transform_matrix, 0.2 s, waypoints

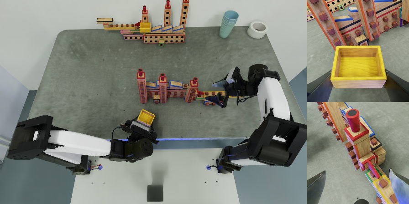R 280 -248 167, 30 74 -61, 85 -49 -18, 83. L 175 39 97, 89 -25 -39, -36 -89 -26, 63. Camera -125 -9 823, 48 1 -88, -1 -100 -1
right matrix: 0.429 0.852 0.299 0.280 0.464 -0.492 0.737 -0.248 0.775 -0.177 -0.606 0.167; gripper: 0.083
left matrix: 0.284 -0.363 0.887 0.175 -0.376 -0.894 -0.245 0.039 0.882 -0.264 -0.391 0.097; gripper: 0.063

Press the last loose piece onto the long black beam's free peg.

right matrix: 0.523 0.780 0.344 0.279 0.389 -0.577 0.718 -0.242 0.758 -0.241 -0.606 0.171; gripper: 0.084
left matrix: 0.201 -0.411 0.889 0.175 -0.453 -0.844 -0.287 0.008 0.868 -0.345 -0.356 0.110; gripper: 0.022
